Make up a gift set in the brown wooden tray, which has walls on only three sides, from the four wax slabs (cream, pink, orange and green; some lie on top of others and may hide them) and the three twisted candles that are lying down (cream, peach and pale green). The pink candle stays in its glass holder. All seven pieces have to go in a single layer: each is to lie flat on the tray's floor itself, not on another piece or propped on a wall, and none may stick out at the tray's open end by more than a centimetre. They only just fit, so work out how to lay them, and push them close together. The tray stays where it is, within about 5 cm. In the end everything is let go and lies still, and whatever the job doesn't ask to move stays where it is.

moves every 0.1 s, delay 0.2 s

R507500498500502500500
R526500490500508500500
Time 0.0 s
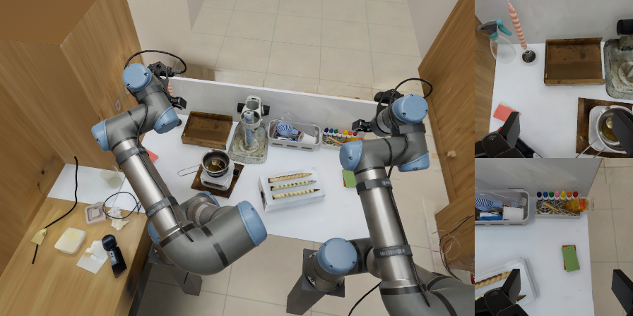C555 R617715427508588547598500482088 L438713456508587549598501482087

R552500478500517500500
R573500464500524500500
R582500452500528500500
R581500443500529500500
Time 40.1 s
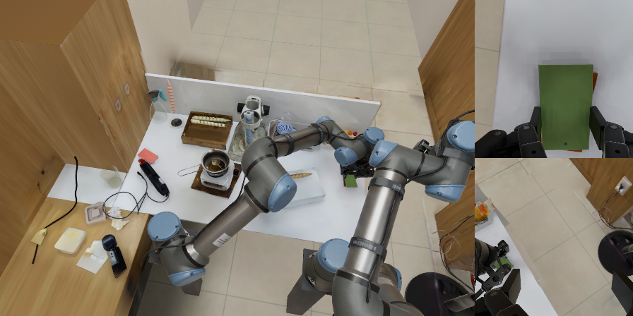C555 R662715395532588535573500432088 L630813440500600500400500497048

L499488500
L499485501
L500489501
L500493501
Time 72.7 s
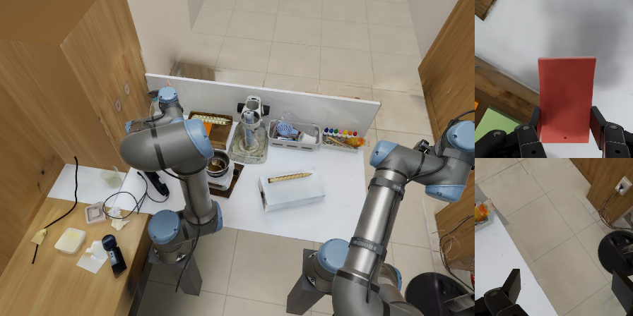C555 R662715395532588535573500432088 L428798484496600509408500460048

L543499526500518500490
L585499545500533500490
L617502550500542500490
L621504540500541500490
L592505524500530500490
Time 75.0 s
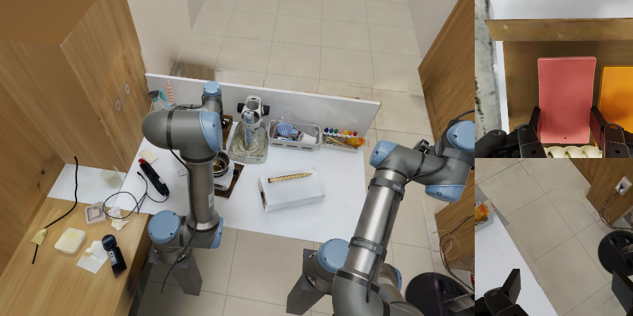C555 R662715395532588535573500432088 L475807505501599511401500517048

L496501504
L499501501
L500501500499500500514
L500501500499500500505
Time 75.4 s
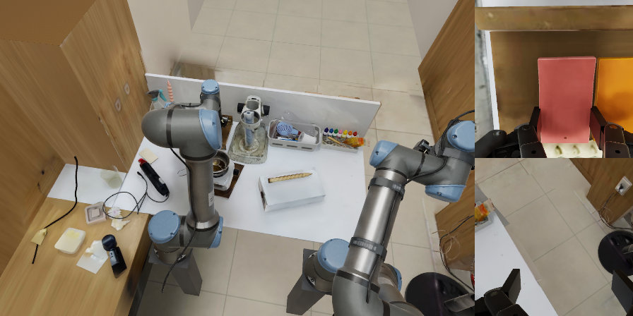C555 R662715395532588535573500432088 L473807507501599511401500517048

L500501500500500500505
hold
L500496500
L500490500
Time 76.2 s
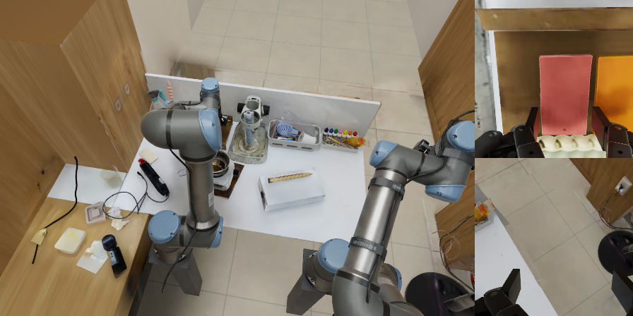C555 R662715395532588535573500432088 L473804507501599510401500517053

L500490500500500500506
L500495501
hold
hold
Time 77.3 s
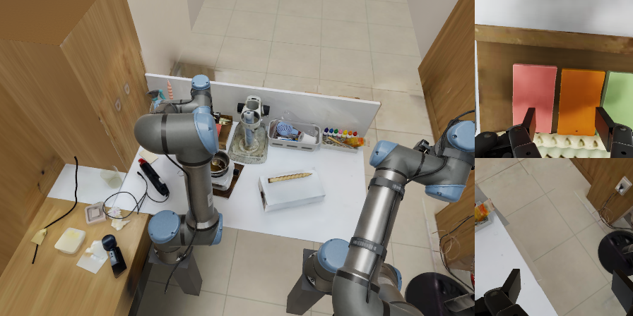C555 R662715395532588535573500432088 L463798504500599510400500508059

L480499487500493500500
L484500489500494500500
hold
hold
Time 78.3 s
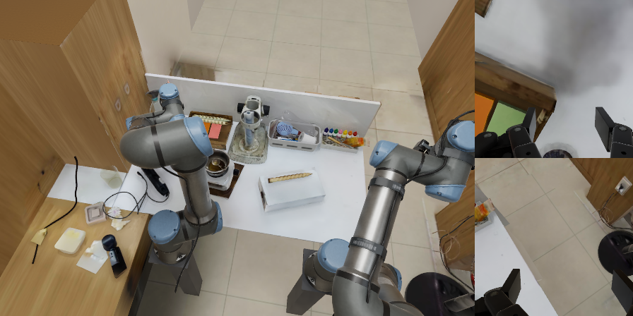C555 R662715395532588535573500432088 L430797489497599510404500471059

L427513462500469500500
L465506480500485500500
L491502495500496500500
hold
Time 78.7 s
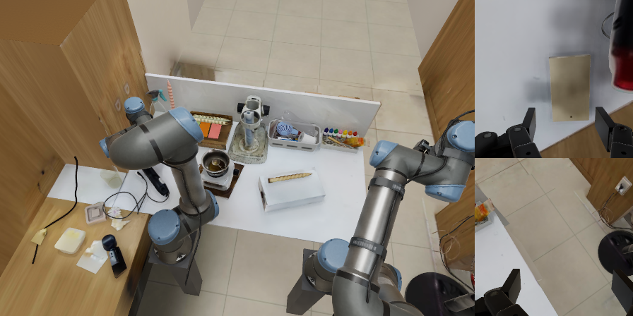C555 R662715395532588535573500432088 L392803473493599507432500427059

hold
hold
hold
L500502500
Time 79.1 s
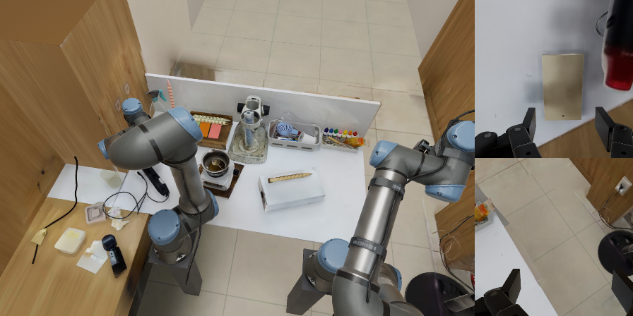C555 R662715395532588535573500432088 L390804473492599507433500425059

L499505501
L499508501
L500511500
L500511499
L500512499
L499511500
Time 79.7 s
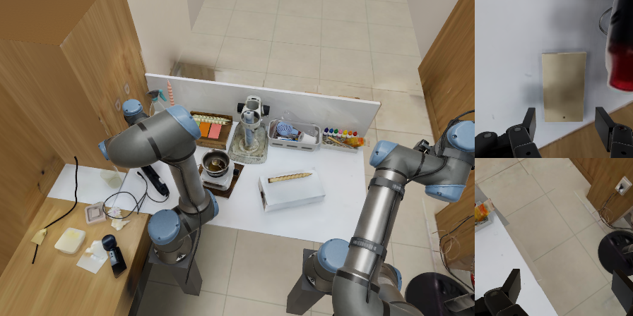C555 R662715395532588535573500432088 L390806473492599507433500425059

L499512500
L499512500
L500512499
L499511499
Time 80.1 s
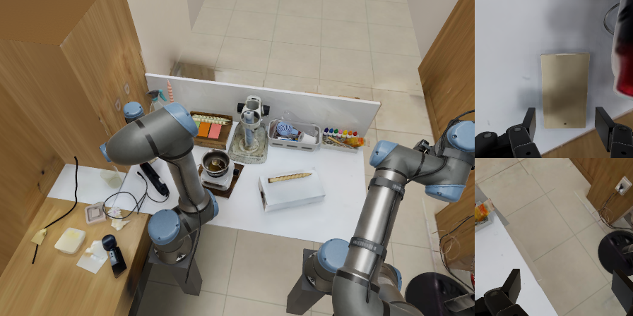C555 R662715395532588535573500432088 L390810474492599507433500425059

L499511499
L499508499
L500506499
L500505500
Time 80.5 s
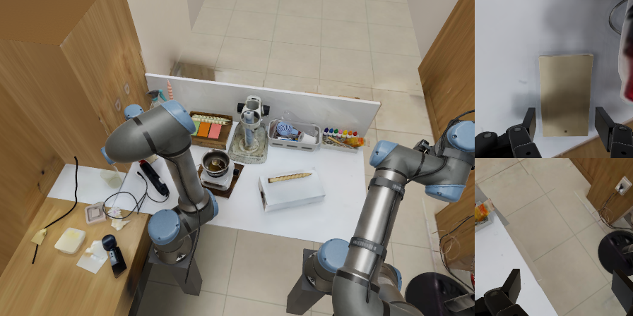C555 R662715395532588535573500432088 L389814474492599507433500425059

L500505500
L500504499
L500502499
L500502499
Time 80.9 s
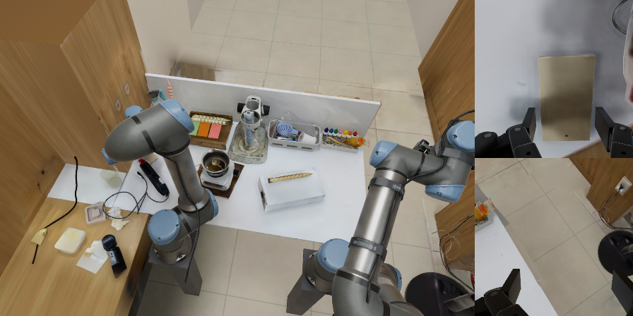C555 R662715395532588535573500432088 L389815474492599507433500425059

L500501499500499500460
L500500499500499500460
L500500499500499500460
L501500499500500500460
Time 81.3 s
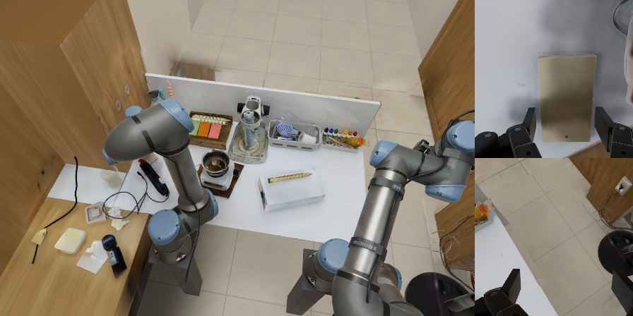C555 R662715395532588535573500432088 L389816474492599507433500425059

L501500499500500500460
L500500499500500500460
L501495499
L501491498
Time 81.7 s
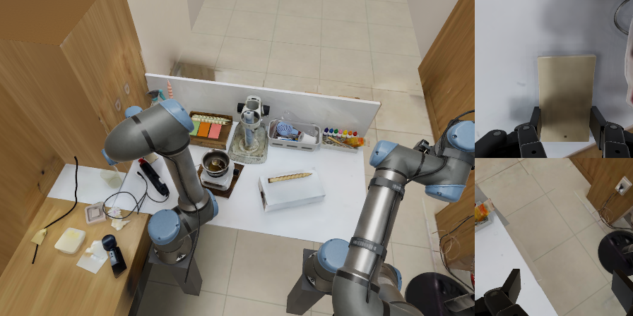C555 R662715395532588535573500432088 L389816474492599507434500425048

L501487498
L501487499
L501486499
L501486499
L501490499
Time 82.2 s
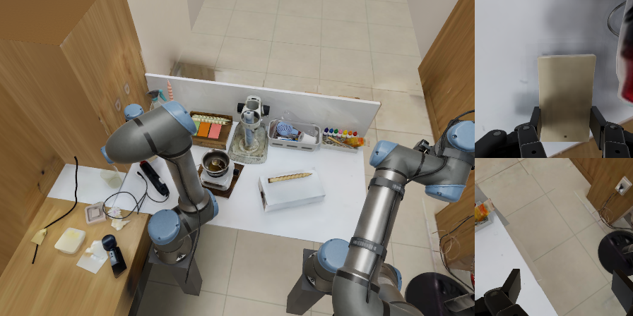C555 R662715395532588535573500432088 L390812473492599507434500425048

L500495500
hold
hold
hold
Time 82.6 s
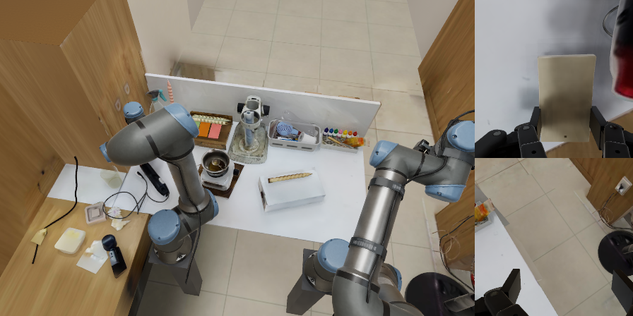C555 R662715395532588535573500432088 L390809473492599507434500425048

hold
L521494509500507499490
L568482525501524498490
L612471535502538496490
L608472527502536496490
L559485511501519498490
L517496502500506500490
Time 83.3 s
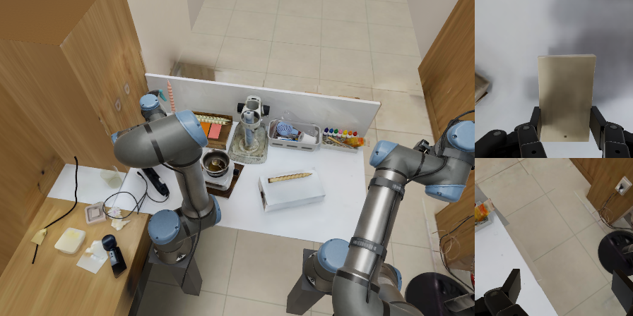C555 R662715395532588535573500432088 L415802482498600509415503448048

hold
hold
hold
hold
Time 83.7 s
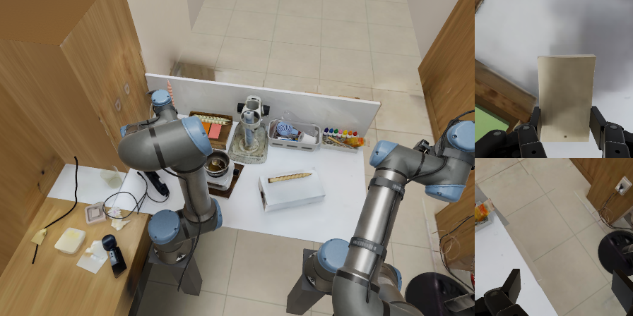C555 R662715395532588535573500432088 L424800483499599510410504457048

L511500507500504499490
L542498523501514498490
L585496541501527497490
L623496548501537496490
L640497541501539496490
L632499525501535496490
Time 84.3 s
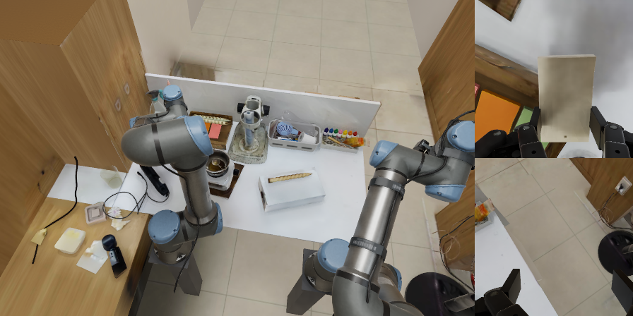C555 R662715395532588535573500432088 L443799493504599511403506478048

L594500511501524498490
L545501503500512499490
L511501501
hold
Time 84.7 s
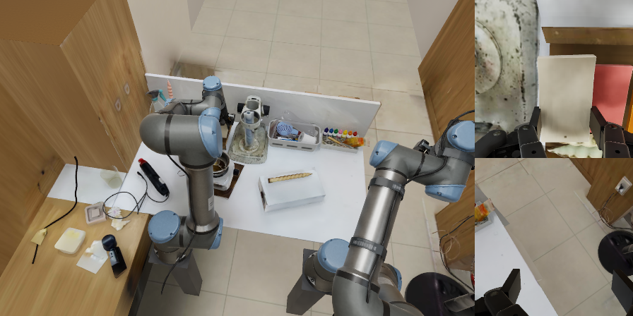C555 R662715395532588535573500432088 L485798502512599509402510516048

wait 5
L502504499
L503508499500500501490
L504511499
L504512498500500502490
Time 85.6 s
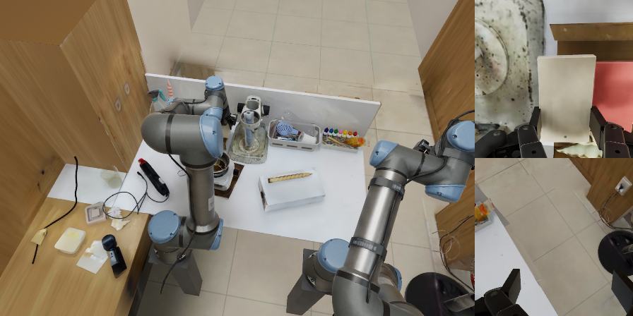C555 R662715395532588535573500432088 L486799502512599508402510518048

L503513498
L502513498
L500512500
L500510500
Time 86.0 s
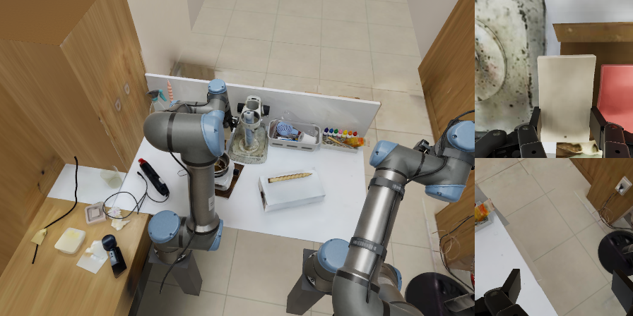C555 R662715395532588535573500432088 L487803502510599509402509518048

L498507503500500502490
L496504506501500505490
L494502509501500507490
L494502509501500507490
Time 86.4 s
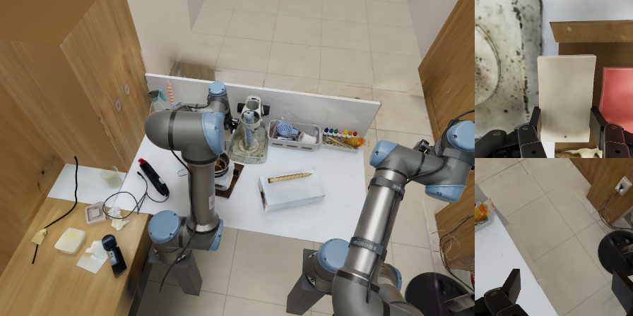C555 R662715395532588535573500432088 L487806503509599509402507518048

L496501506501500504490
L498501502
L500500500500500500514
L500500499500500500505
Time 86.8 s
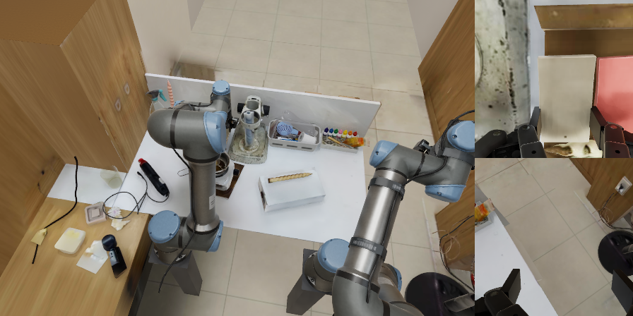C555 R662715395532588535573500432088 L485807506502599510402500518048

L501500499500500500505
hold
L501497499
L501494499
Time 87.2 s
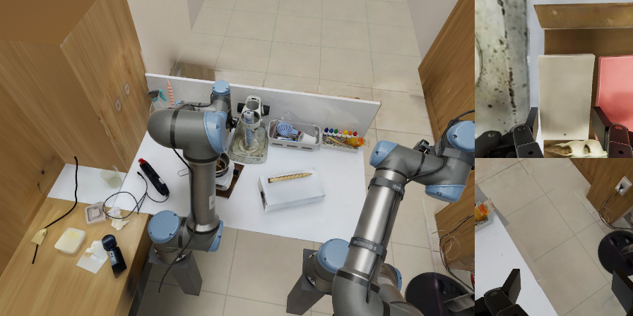C555 R662715395532588535573500432088 L485807506502599510402500518054

L498495496497500504509
L496497494495500508509
L495501491494499511518
L495503491494499511510
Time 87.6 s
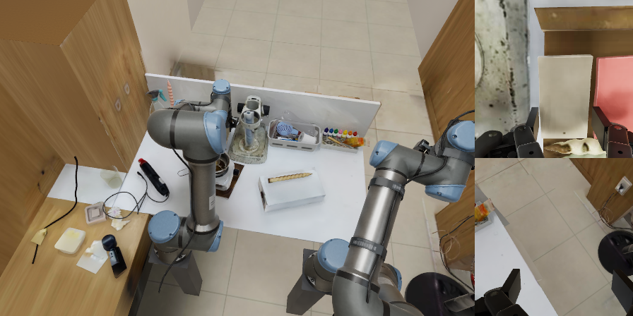C555 R662715395532588535573500432088 L484806505500600508402498518057

L497505494496499507509
L498507498498500503500
L496506500
L492504500
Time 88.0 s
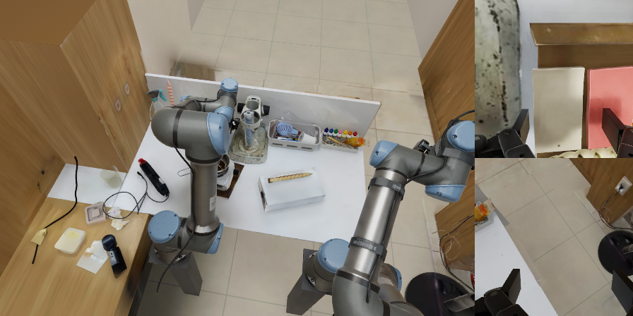C555 R662715395532588535573500432088 L483807503488599502402488517071

L488501501
L488500501
L492499501
L497499500
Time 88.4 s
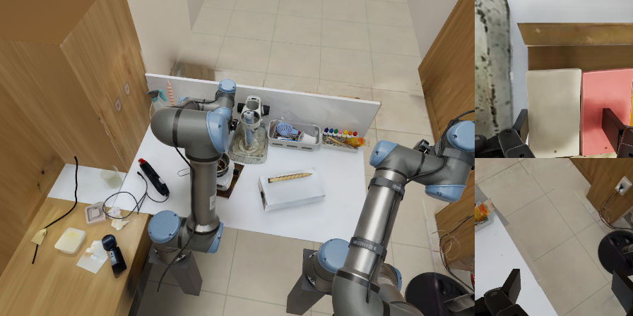C555 R662715395532588535573500432088 L480808503488599502402488517071

hold
L502494500
L503490499
L503486499
L502486499
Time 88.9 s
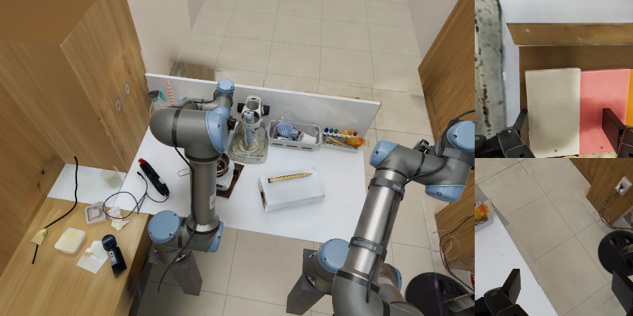C555 R662715395532588535573500432088 L478807503488599502402488517071

L500486500500500497482
L499487501499500494482
L497487501498500491464
L496488501498500490479
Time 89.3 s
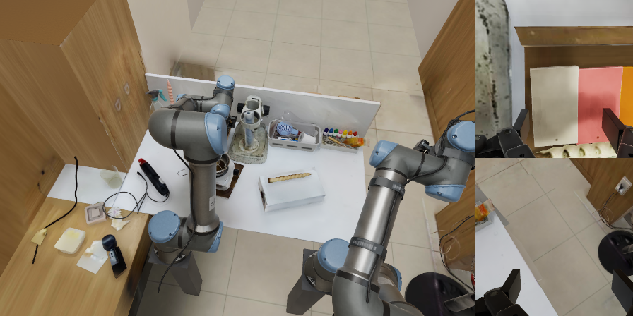C555 R662715395532588535573500432088 L479803503490600502402490517064

L497491500499500494481
L499496500
hold
hold
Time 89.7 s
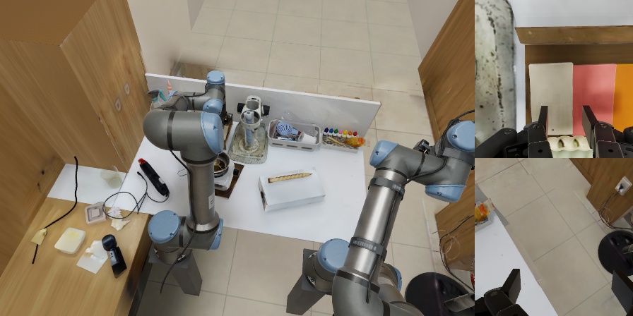C555 R662715395532588535573500432088 L478799503500600500402500517035

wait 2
L501493494500499500500
L504478479500494500500
L508458457500488500500
L511443436500482500500
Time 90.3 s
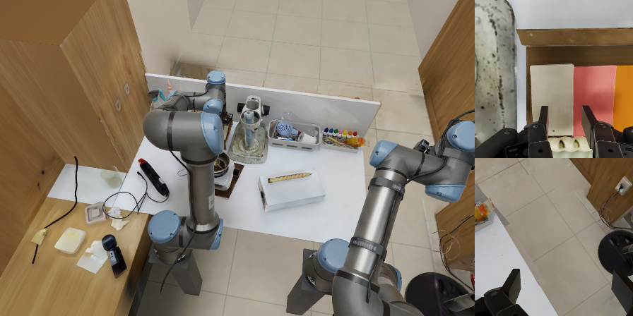C555 R662715395532588535573500432088 L478798502500600500401500516035

L510438422500479500500
L508443416500478500500
L506454419500480500500
L504467431500484500500
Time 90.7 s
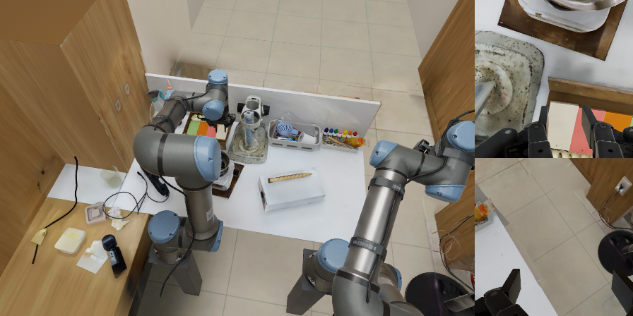C555 R662715395532588535573500432088 L482779480500600499400500494035

L502480454500489500500
L500492478500495500500
L500498494
hold
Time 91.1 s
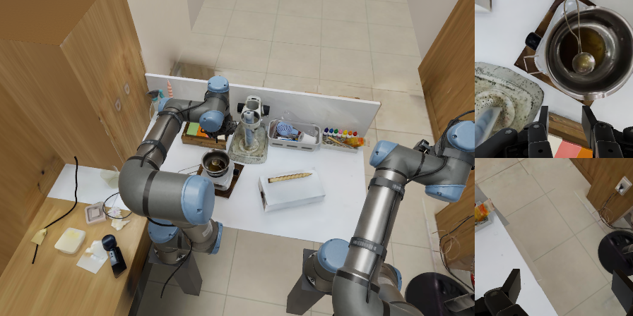C555 R662715395532588535573500432088 L483767458500600500403500476035

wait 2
L501501500
L503501500500498500500
L506502500500496500500
L510502501500493500500
L514503501500492500500
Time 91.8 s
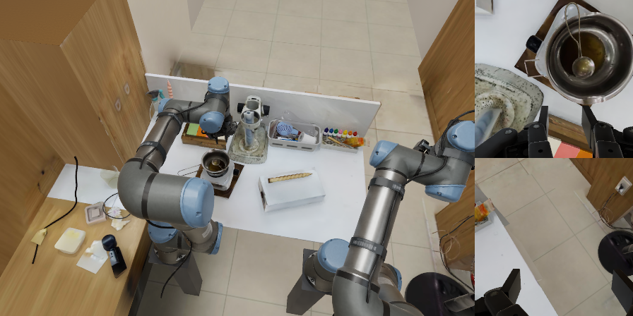C555 R662715395532588535573500432088 L483767457500600500403499474035

L518504502500490500500
L521505501500488500500
L523505501500486500500
L526506500500485500500
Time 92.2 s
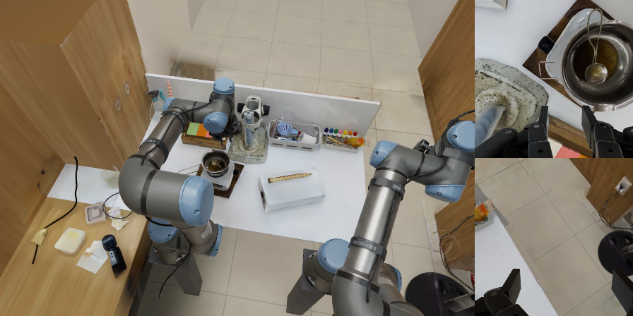C555 R662715395532588535573500432088 L488768457500600499406499466035

L529507499500484500500
L532508498500482500500
L533508497500481500500
L535509496500480500500
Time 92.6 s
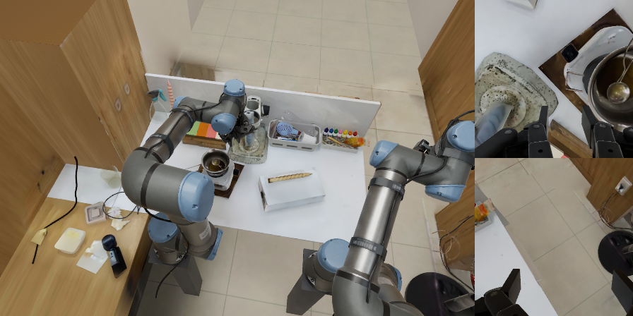C555 R662715395532588535573500432088 L498770456500600499415499447035

L537510494501480500500
L539511492501479500500
L539511491500479500500
L539511489500479500500
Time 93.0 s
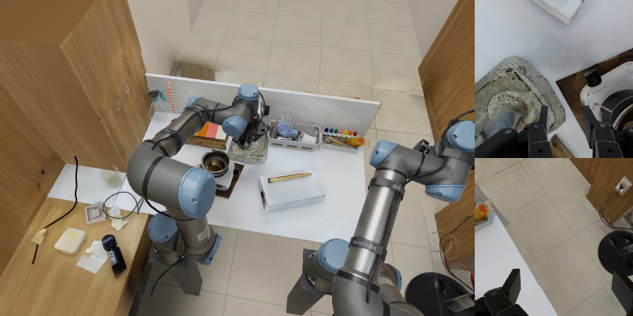C555 R662715395532588535573500432088 L511774455500600500431499427035

L539512488500479500500
L540512486500479500500
L539513485500479500500
L539513483500479500500
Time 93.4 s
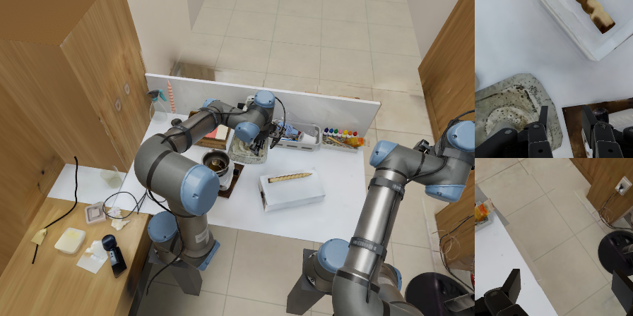C555 R662715395532588535573500432088 L525778450499600500453500412035

L537513482500480500500
L536512482500480500500
L534512481500481500500
L532512481500482500500
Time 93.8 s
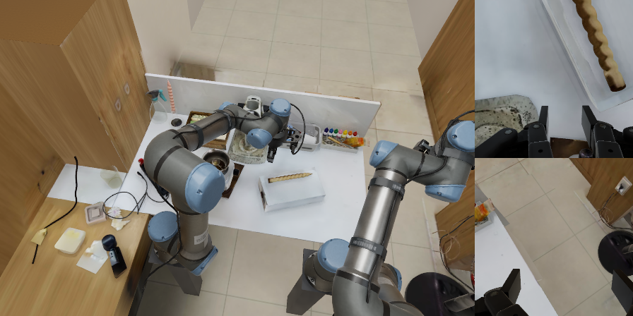C555 R662715395532588535573500432088 L539782444499600500477499403035

L529512482500484500500
L527511483500485500500
L524510484500487500500
L521509485500488500500
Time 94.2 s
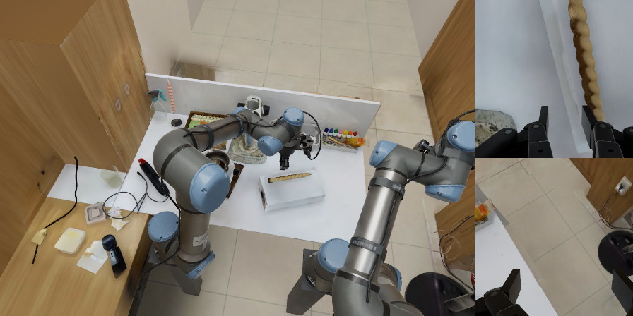C555 R662715395532588535573500432088 L550786437499600499499499400035

L517508487500490500500
L514506489500492500500
L510505492501495500500
L507503495501497500500
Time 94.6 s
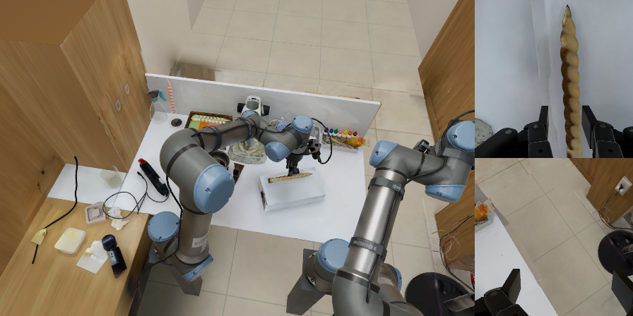C555 R662715395532588535573500432088 L557789432499600499514499401035

L503502499
hold
hold
hold
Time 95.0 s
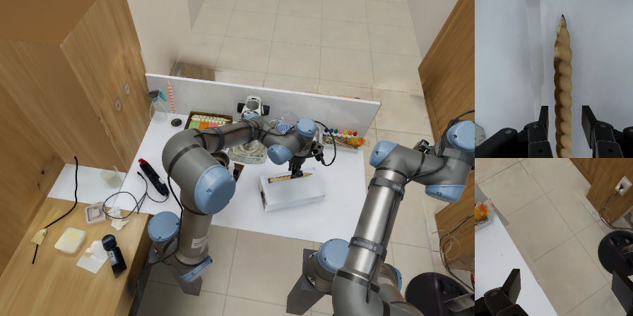C555 R662715395532588535573500432088 L559790430500600500517500401035

hold
L500505500
L500508500
L500512500
L500512500
L500512499
L500511499
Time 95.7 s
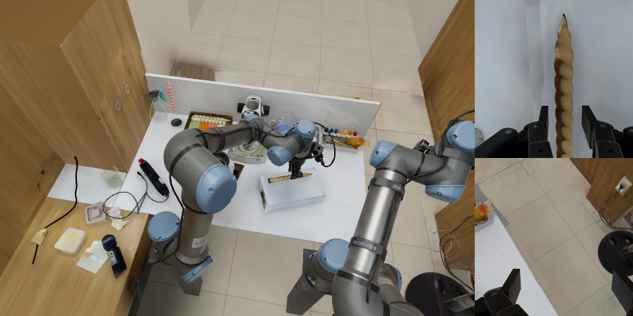C555 R662715395532588535573500432088 L559792430500600500517500401035

L500509499
L500507499
L500507499
L500506499
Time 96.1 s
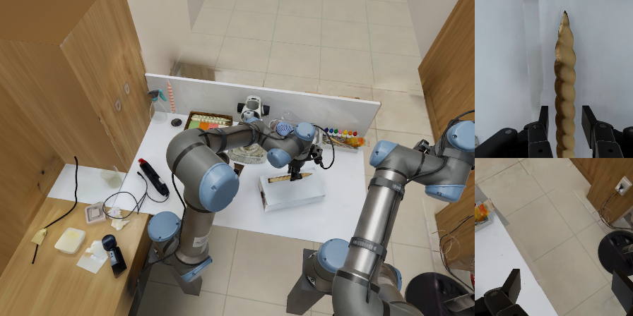C555 R662715395532588535573500432088 L559796430500600500517500402035

L500504499
hold
hold
L500500499500500500465
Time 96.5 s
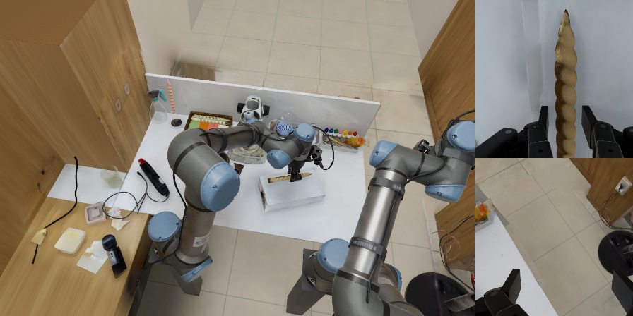C555 R662715395532588535573500432088 L559797430500600500517500402035

L500500500500500500465
L500500500500500500466
L500500500500500500481
L500500500500500500481
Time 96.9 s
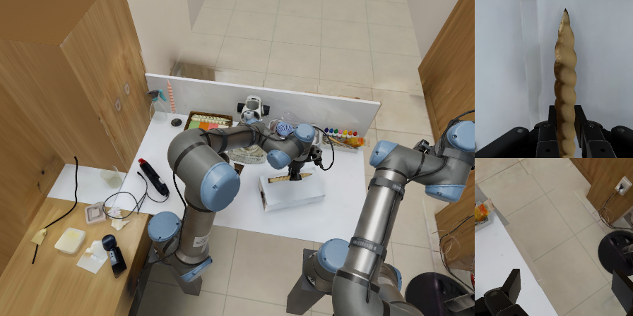C555 R662715395532588535573500432088 L559797430499600500517500402019

L500500500500500500481
L500496500
L500492500
L500488500
L500486501
L500486501
L500486501
